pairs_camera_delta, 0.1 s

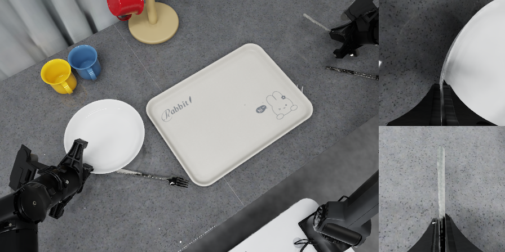R 387 -245 809, -38 -23 89, 70 -70 12, 5. L -228 95 667, 13 -12 98, 37 -91 -16, 4. Camera 746, 0 -37 -93

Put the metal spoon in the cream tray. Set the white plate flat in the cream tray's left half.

R: position x=-20 y=+12 z=+1 rotation rx=-1.6 ry=+0.0 rz=+2.1 grip=-5 | L: position x=+26 y=-11 z=+3 rotation rx=+1.4 ry=-0.4 rz=+0.0 grip=-4
